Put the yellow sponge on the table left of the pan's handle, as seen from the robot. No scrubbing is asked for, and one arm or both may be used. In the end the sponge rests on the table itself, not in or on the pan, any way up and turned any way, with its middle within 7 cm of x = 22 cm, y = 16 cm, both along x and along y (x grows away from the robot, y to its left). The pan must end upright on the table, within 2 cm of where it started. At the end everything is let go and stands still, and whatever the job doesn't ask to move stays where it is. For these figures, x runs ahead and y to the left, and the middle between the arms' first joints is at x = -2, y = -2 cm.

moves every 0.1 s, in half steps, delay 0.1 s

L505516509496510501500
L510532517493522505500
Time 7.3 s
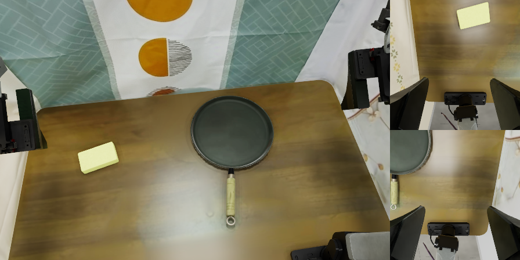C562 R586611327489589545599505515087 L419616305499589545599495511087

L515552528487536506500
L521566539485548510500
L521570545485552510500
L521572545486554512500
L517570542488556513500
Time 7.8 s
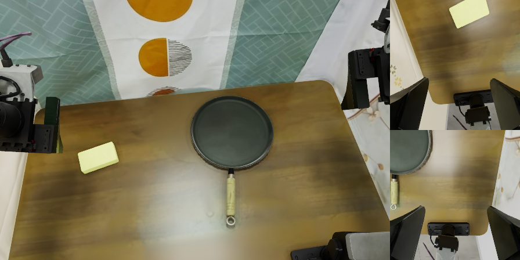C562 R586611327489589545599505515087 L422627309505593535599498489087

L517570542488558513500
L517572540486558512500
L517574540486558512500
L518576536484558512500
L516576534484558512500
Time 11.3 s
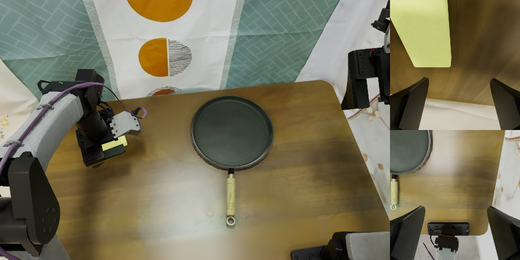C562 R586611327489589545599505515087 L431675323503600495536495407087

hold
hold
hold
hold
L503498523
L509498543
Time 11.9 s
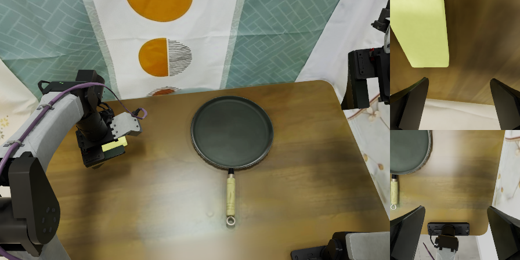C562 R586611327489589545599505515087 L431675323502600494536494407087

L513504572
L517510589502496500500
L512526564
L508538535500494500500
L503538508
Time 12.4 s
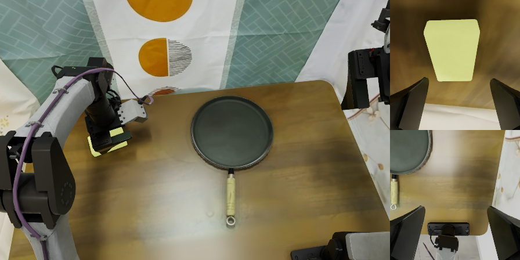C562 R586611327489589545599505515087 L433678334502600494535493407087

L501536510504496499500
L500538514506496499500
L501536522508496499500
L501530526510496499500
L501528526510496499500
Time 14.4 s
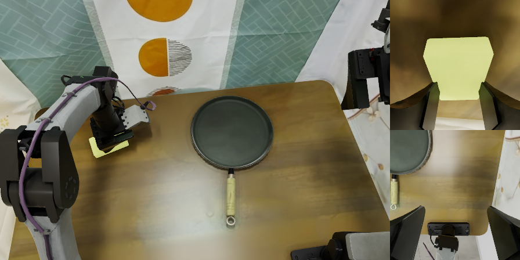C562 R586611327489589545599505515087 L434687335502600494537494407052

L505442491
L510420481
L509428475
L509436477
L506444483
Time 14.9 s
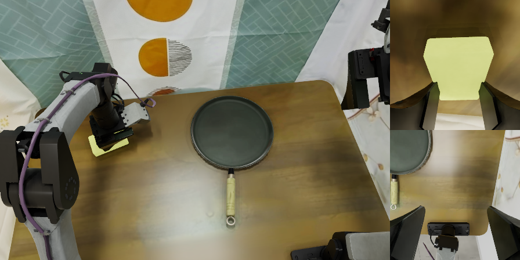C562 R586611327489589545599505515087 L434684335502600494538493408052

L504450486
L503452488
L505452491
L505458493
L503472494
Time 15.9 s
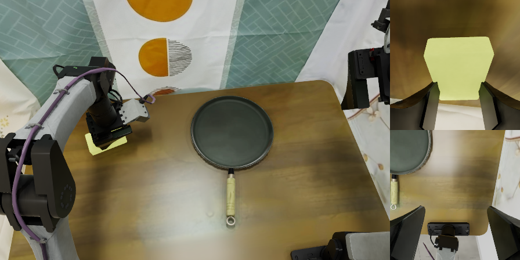C562 R586611327489589545599505515087 L435676333502600495537494407052

L500506502
L500506502
L500506502
L500506502
L500506502
L500506502
L515502478
L532498452
L532498450
L541484449506500499500
L542480453512498499500
L546484437510498499500
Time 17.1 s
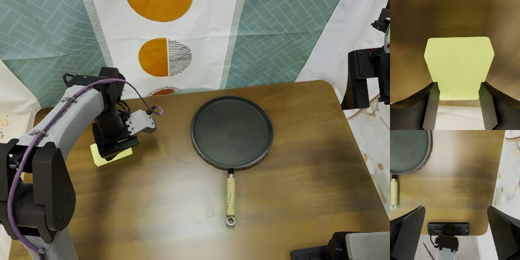C562 R586611327489589545599505515087 L440677324502599490537490407052

L536488456510498499500
L535494458510498497500
L538500452510496497500
L546504435508496499500
L540500454508498499500
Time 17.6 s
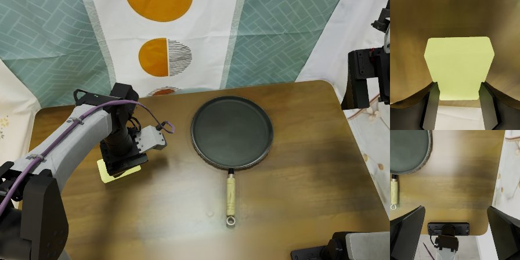C562 R586611327489589545599505515087 L448676311501600490536490407052

L535510462510496497500
L528522465508494497500
L529530459508494497500
L530524467508496497500
L525518481510496497500
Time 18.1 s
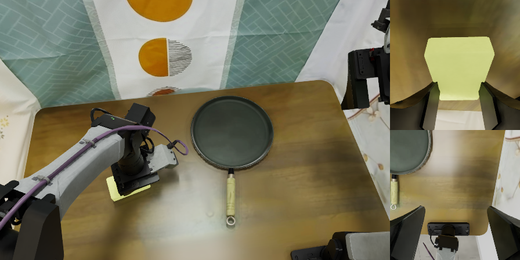C562 R586611327489589545599505515087 L454679301501599490536490407052

L517518492511496495500
L510520499511498495500
L506522501508498497500
L506520503508500497500
L508520503508500497500
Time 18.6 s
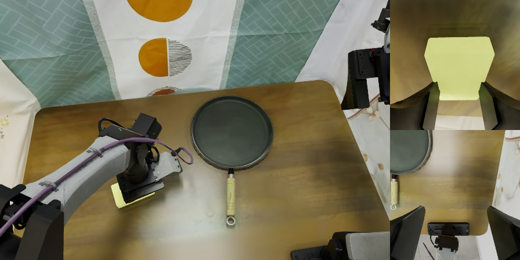C562 R586611327489589545599505515087 L457683298501600491537492408052

L506522501506500497500
L506524499506500497500
L504518499
L504514500
L502510500
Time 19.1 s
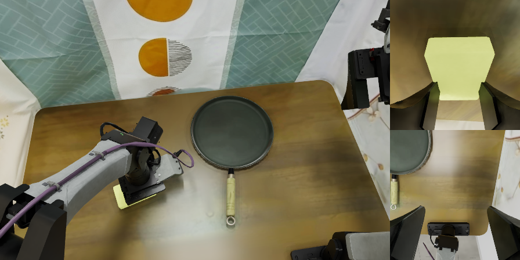C562 R586611327489589545599505515087 L458685298501600493537493408052

L502508500
L502508498
L502508498
L502506500
hold
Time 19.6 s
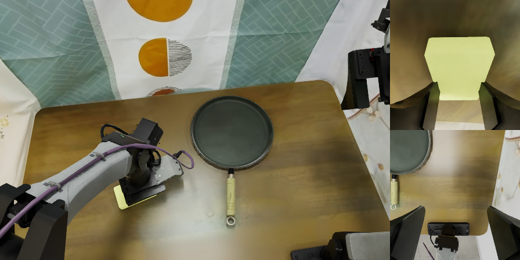C562 R586611327489589545599505515087 L458687297502600494537493407052

hold
hold
hold
hold
hold
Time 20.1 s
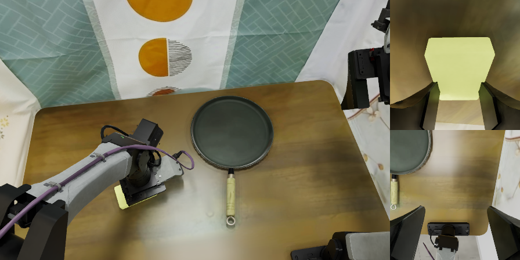C562 R586611327489589545599505515087 L458687298502600495537494407052

L498498500500500500535
L498500498500500500535
L498500498498500500524
hold
hold
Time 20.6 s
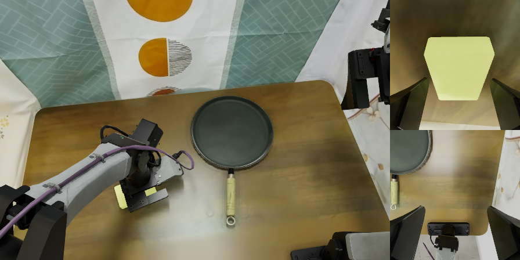C562 R586611327489589545599505515087 L458687298502600495537495407086

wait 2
L500466500
L500434500
L500388500
L499358496
L494394483494500503500
L488444470489500505500
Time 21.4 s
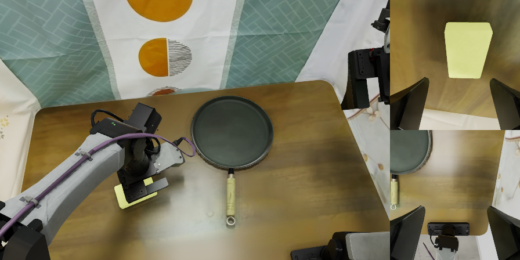C562 R586611327489589545599505515087 L460671302505600501537499407086

L484488464483500508500
L487500472485500506500
L492500481489500505500
L494500485492500503500
L495500489494500503500
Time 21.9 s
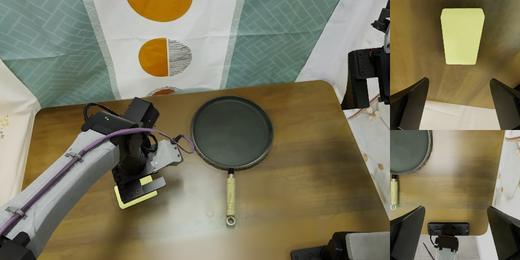C562 R586611327489589545599505515087 L459667300503600498537496407086

L497500496
hold
hold
L501502504
L501502504
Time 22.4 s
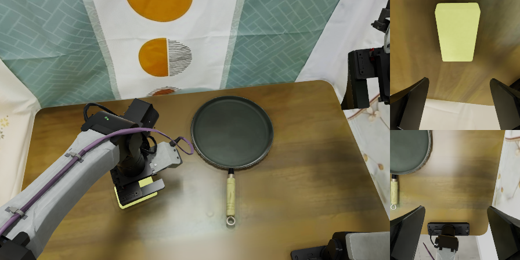C562 R586611327489589545599505515087 L458666298502600495537494407086

hold
hold
hold
hold
hold
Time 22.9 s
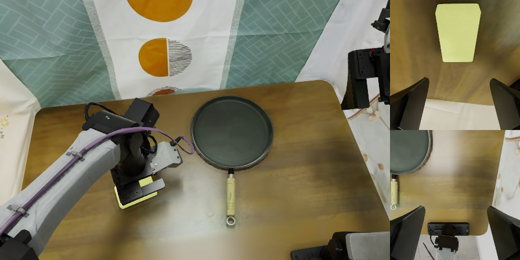C562 R586611327489589545599505515087 L458667298502600494537494407086

hold
hold
hold
hold
hold
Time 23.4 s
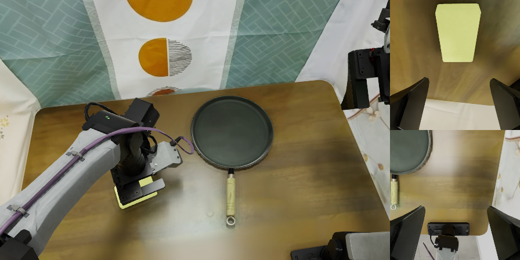C562 R586611327489589545599505515087 L458667298502600494537494407086

hold
hold
hold
hold
hold
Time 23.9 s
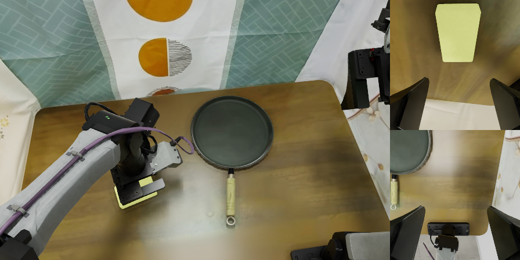C562 R586611327489589545599505515087 L458667298502600494537494407086

done
